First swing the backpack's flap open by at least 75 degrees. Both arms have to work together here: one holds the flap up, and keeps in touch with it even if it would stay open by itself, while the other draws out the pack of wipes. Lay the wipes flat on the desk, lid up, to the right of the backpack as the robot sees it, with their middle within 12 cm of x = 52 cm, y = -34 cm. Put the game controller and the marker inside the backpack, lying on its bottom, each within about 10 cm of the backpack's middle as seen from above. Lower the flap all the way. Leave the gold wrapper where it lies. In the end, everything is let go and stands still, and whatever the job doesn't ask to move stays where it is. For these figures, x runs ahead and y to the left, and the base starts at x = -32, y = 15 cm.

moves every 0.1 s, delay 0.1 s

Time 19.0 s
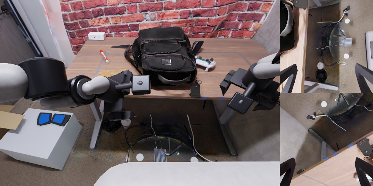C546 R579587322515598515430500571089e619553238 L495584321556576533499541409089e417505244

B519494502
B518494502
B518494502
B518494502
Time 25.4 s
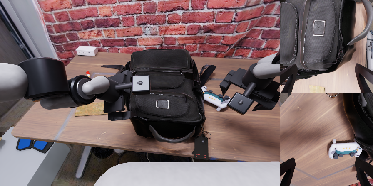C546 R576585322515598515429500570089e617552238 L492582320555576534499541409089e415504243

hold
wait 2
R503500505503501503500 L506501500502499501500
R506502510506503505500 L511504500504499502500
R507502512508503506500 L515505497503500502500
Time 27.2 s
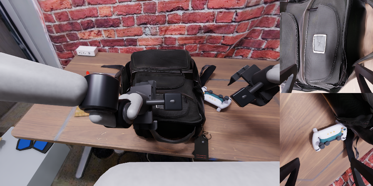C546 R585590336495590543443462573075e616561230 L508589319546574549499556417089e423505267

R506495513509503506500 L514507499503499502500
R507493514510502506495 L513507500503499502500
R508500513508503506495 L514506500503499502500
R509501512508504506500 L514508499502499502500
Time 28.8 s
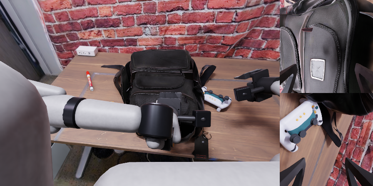C546 R596594354478562575473422557057e611574228 L525599322536568564498570428089e433552289

R505498508505502503500 L505504500
R507497508505502503500 L504503502
R506496508505502503500e497506503 L502505502
R505498506504502503500e496507502 L502505501e502511497
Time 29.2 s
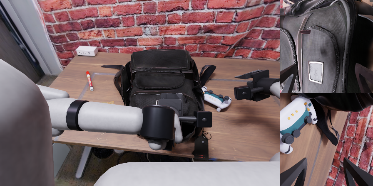C546 R597596356478557579478418553054e611575229 L526600322536568564498569428089e433555289

R504496506504502503500 L503504501e502512497
R504496506504501502500 L502504499
R504497505504501502500 L503502499
R505497505504502502500 L503502500
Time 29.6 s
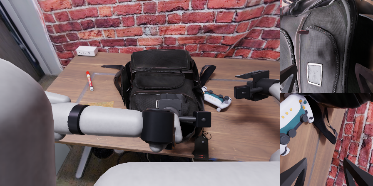C546 R598596358477553582482415550054e610576230 L527601323536568564498569428089e433557289

R504497505503501502500 L502503501
R504497505503501502500 L502503501
R504497505504501502500 L501503502
R503498505504501502500 L502503501
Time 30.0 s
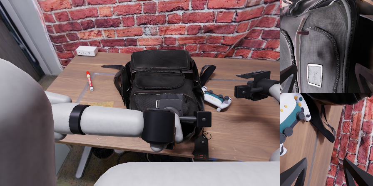C546 R599596360476549584485413547054e610577231 L527601323536568564498569428089e434558289

R505498505503502502500 L502503502e502507498
R504497505503502502500 L503504502e502508498
R504496505504501501500 L502504500
R504497504503501501500 L502503499
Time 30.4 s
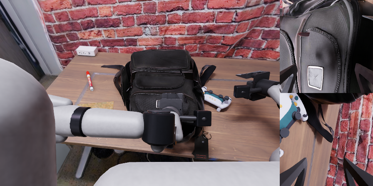C546 R600596361476547585487412545054e610577231 L528602324537568564498569428089e434559288

R502496502 L501502499
R500496501 L501502500
R501496501
R501496501
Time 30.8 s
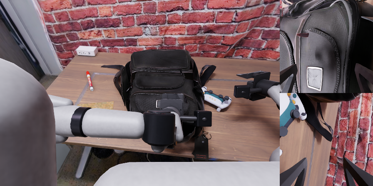C546 R601597361477546586488411544054e610577232 L528602324537568564498569428089e434559288

R500496501
R500497501
R500498500
hold
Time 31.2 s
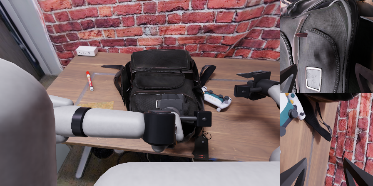C546 R601596362477545586488411543054e610577232 L528603324537568563498568427089e435560288

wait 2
L502504502501499501500
L505508505
L506508506
L505506507501499499500
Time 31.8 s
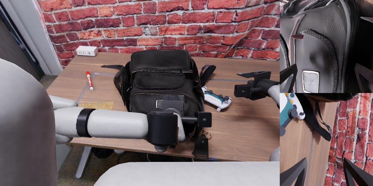C546 R601596362477545586488411543054e610577232 L529606325535569563497568427089e436561289

L505505508
L505506507
L505504507
L505502507
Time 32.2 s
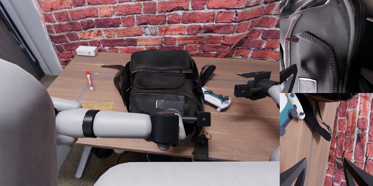C546 R601596362477545586488411543054e610577232 L530609328534569564498569427089e438563289

L503495503
L502489500499501499500
L501482498498502498500
L500474498499503498500e492488500
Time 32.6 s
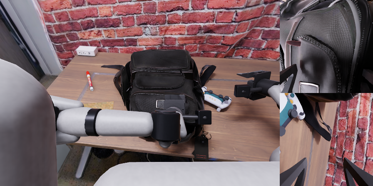C546 R601596362477545586488411543054e610577232 L532607329537569562499567426089e438562290

L497473497499502498490
L497471498500502498490
L497480501501501499495
L498488504
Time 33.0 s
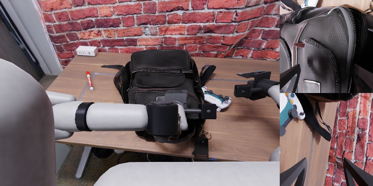C546 R601596362477545586488411543054e610577232 L532599326541570559498565424079e436559290

L498495503
L498495503
L498495503
L497495504
L497496503
L497497503
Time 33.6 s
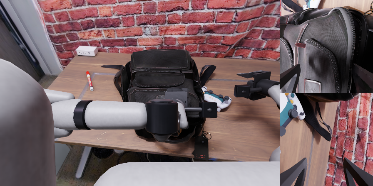C546 R601596362477545586488411543054e610577232 L532598326541570559497565424080e435558290

L498497503
L498498503
L499498502
L500498501
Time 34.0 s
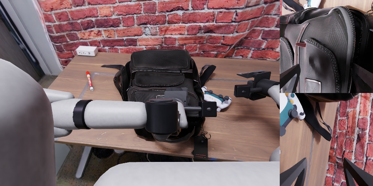C546 R601596362477545586488411543054e610577232 L532598327540570559498566425080e435558290

L501498500
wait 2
L500498500
hold
L500493501500501499495
L500487501500501498495
L500484501499502498495
L500485499498502499500
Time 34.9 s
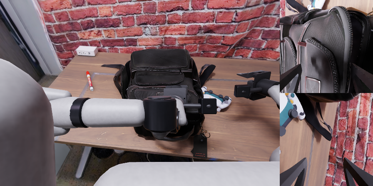C546 R601596362477545586488411543054e610577232 L531594328542568561499567426075e434556290

L500487497497502499500
L501488498497503498495e495480501
L500489498497503498495e493477501
L500486500498503499495
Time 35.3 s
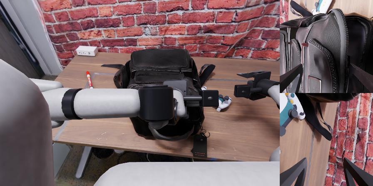C546 R601596362477545586488411543054e610577232 L531588328545568558498566425069e431550290

L499486501498502499495
L500487500497502498495
L500490498496503498495
L500494497497503499500e496479498
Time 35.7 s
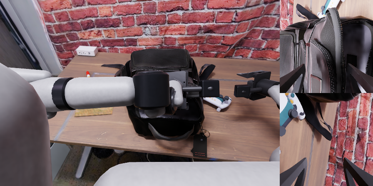C546 R601596362477545586488411543054e610577232 L531581331548566557499566425063e429544289

L498494499496502500495e495475498
L497491503497502499495
L496491504496502499495
L496493503495503499495
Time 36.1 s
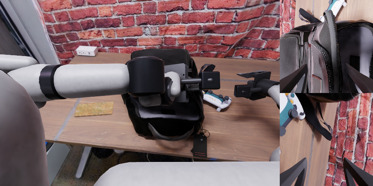C546 R601596362477545586488411543054e610577232 L530577332551566556499565424056e427537288

L498493501495503498495e493475492
R500499501 L497493501495503498500e494472492
L497493502497502500500
R498498501498501499500 L495497502495502500495
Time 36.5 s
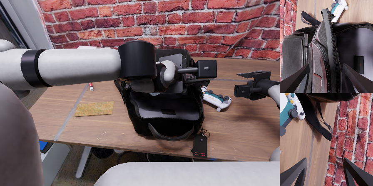C546 R601596362477545586488411543054e610577232 L529572335554566552498563423051e424530285

R497498501497502499500 L495498503494502498495
R496499501497502500500 L493496505494502498495e495478489
R497499501497502500500 L493498504493503498495e497475489
R497499501497503500500 L492494506495502499500
